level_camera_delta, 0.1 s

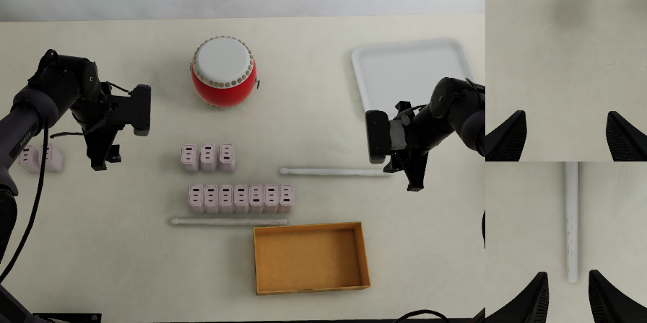R 271 766 316, -17 99 1, 1 0 100, 29. L -246 749 348, 4 100 0, 5 -1 -100, 60. Camera 858, -1 93 38, 100 1 0

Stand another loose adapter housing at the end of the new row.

R500500500500500500501 L424500498501499497502
